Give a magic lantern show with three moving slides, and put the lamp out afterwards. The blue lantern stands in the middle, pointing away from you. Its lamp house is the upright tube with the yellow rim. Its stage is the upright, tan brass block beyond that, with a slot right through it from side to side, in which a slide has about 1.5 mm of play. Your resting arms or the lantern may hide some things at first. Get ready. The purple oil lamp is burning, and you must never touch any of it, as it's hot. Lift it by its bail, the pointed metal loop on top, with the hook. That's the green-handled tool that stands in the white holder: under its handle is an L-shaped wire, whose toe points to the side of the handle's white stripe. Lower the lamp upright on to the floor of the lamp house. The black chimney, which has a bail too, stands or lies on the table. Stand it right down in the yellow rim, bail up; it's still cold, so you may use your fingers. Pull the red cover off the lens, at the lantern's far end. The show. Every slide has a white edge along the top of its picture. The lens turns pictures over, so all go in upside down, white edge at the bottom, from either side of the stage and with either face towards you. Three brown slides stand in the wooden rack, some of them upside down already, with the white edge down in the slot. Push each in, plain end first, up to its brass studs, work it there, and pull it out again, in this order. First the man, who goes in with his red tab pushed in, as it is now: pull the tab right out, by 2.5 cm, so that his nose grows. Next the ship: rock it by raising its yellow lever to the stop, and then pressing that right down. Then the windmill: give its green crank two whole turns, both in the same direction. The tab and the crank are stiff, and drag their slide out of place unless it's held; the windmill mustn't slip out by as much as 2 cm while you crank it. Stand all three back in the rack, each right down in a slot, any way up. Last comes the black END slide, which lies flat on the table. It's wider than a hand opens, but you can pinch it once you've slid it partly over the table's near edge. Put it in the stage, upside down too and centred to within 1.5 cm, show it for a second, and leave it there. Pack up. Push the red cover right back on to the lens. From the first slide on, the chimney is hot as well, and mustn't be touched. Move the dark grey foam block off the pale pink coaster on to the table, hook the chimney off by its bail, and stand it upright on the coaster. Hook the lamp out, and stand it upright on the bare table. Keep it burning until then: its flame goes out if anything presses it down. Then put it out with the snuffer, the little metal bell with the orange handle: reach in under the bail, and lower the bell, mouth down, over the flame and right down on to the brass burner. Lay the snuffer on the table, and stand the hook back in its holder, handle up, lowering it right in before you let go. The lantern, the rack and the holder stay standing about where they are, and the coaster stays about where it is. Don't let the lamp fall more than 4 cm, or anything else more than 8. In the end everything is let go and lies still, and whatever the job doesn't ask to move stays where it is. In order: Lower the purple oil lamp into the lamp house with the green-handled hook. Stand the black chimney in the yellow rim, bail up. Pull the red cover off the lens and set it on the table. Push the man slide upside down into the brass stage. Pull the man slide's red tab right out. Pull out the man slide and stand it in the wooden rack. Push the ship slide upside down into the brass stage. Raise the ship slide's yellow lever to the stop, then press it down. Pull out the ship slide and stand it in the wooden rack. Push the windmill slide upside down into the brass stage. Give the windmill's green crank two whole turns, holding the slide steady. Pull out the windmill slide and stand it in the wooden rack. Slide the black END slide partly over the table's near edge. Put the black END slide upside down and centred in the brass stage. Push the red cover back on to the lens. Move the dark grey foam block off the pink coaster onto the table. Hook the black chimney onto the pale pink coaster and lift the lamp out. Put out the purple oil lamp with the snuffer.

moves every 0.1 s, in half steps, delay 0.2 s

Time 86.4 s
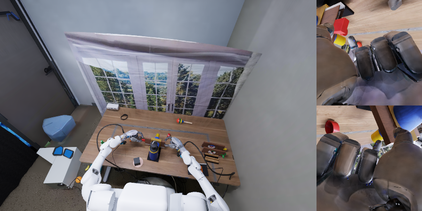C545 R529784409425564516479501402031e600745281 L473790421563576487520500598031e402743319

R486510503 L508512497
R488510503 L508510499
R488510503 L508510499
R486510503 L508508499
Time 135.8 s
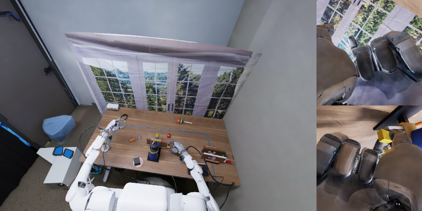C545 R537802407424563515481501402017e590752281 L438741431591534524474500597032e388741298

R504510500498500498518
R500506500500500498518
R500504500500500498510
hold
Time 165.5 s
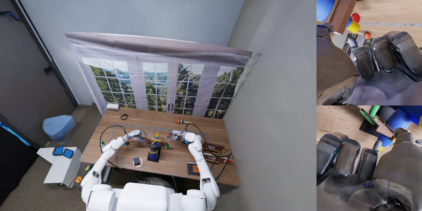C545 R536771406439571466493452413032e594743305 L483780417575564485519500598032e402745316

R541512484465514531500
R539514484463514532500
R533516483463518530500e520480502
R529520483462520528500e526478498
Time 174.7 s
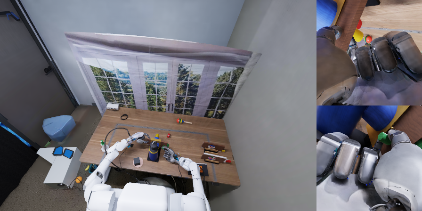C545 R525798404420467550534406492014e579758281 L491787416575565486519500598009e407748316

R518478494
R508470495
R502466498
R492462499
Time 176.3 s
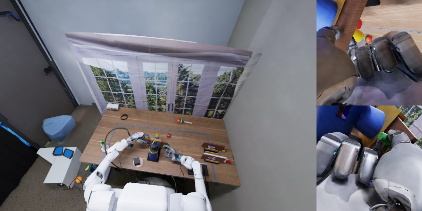C545 R527789403420468551534406493014e581757280 L491787416575565486519500598009e407748316

hold
hold
R500502498500500500514
R500500498500500500507
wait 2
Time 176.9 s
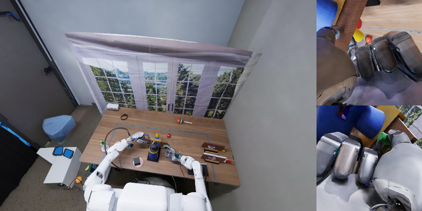C545 R527789403420467550534406493016e581757280 L491787416575565486519500598009e407748316

hold
hold
R502500502500500500517
R502500502500500500517
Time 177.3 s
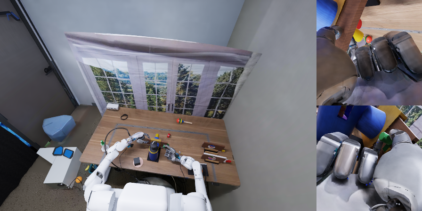C545 R527789403420467550534406493018e581757280 L491787416575565486519500598009e407748316

R500500502500500500509
R500498502
hold
hold
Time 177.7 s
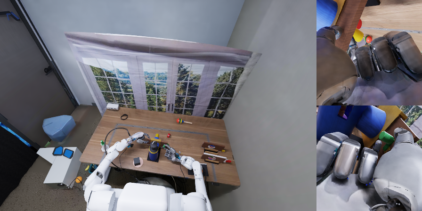C545 R527789403420468550534406493032e581757279 L491787416575565486519500598009e407748316

R513504491
R528510481
R541510466503494488500
R544504458508486477500
R538486458515480466500
R531478461519476462500
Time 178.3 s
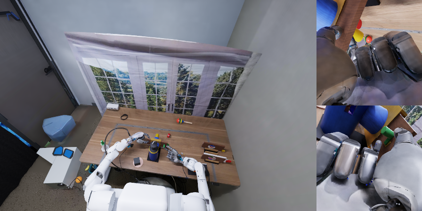C545 R532790399417470547529405492032e586755277 L491787416575565486519500598009e407748316

R521474470521474462500
R520476476518474460500
R515476485518474460500e560448515
R511476491518472460500e556446523
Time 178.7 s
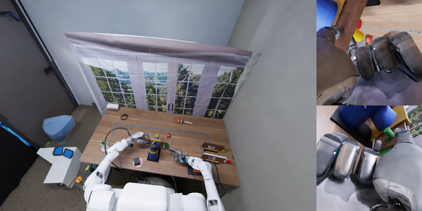C545 R539786392405489530506402482032e598747275 L491787416575565486519500598009e407748316

R506476501518472460500
R503476506519472462500
R499476510519472462500
R499480514518472460500
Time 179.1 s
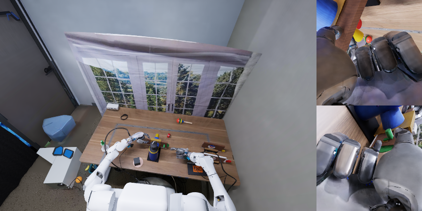C545 R542782391402514512482407469032e608737280 L491787416575565486519500598009e407748316

R494480519518472460500
R492482521519472462500
R486482523519472462500
R486484525519472462500
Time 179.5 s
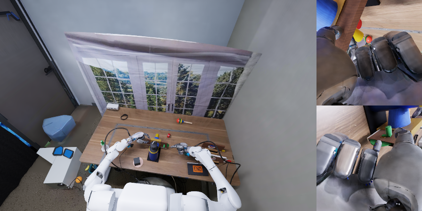C545 R543778395409541498465419452032e613728289 L491787416575565486519500598009e407748316

R480486524519470462500e506456562
R480490524518470460500e502458562
R478492524518470460500
R474492522519472462500
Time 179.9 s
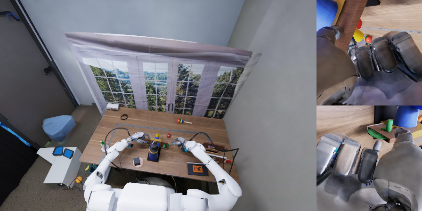C545 R541775400425565489456438435032e615721300 L491787416575565486519500598009e407748316

R470494521517472462500
R463496517517470462500
R463498515519470462500
R463502511519470462500
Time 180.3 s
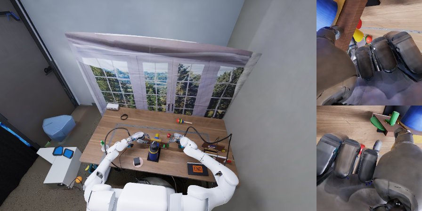C545 R538774406449585486456460419032e613715312 L491787416575565486519500598009e407748316

R460506506517470462500
R458508504517470462500
R458512500517472462500
R460514498517474464500
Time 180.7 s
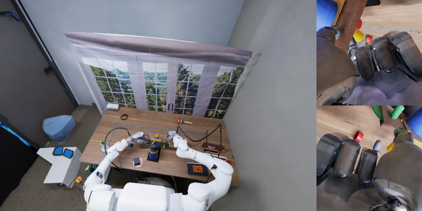C545 R531773409476597492466484408032e608710323 L491787416575565486519500598009e407748316

R469512495512480473500
R481510494506486481500
R496506498503494492500
hold
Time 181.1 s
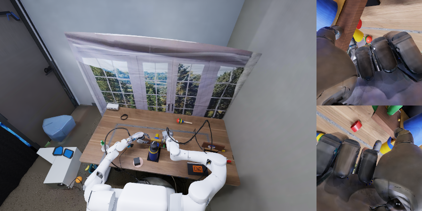C545 R524775409497600500479499402032e602706332 L491787416575565486519500598009e407748316

hold
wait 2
R502522500 L500500500500500500514
R502544500 L500500500500500500508
R502554496 L500500500500500500520
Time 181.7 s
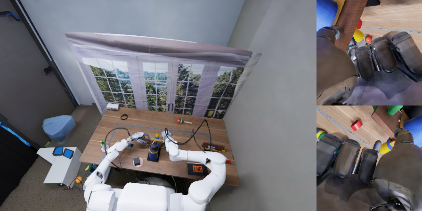C545 R524776410499600501481501402032e601706333 L491787416575565486519500598009e407748316

R497548494 L500500500500500500514
R498528496498500500466 L488490501500500500515
R498512498498500500466 L478482504500500500509
R496500498500500500493 L480484506500500500505
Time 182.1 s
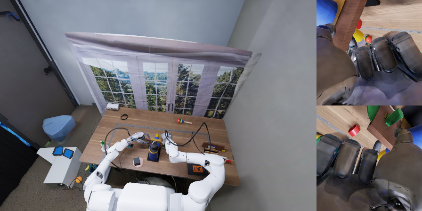C545 R525784409500600501480501402021e601710331 L490787416575565485519500598028e406748316

R494500497500500500493 L482486504
R494500497500500500493e498514496 L484484503
R494500499e499514494 L483480508
R496502498 L484484505
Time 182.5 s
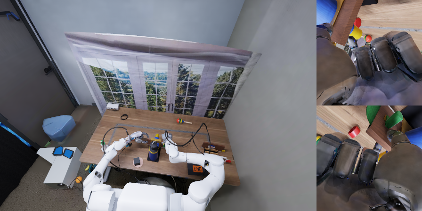C545 R525785410500600501480501402010e600711331 L487784416575565485519501598034e404746316

R496500498 L486486505
L488488503
L488488503
L488488503
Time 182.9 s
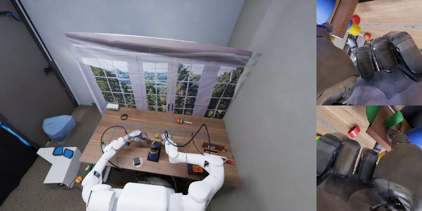C545 R525785410500600501480501402010e600712331 L484782417575565485519501598034e403745316

L492492503
L498496502
hold
hold
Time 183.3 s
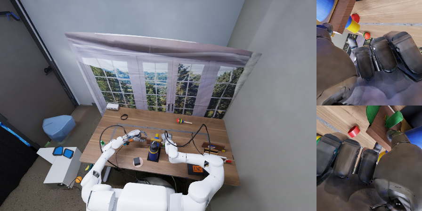C545 R525785410500600501480501402010e600712330 L482780418575565485519500598034e402745316

R518500494
R535500491
R559502488
R571504487
R577504487
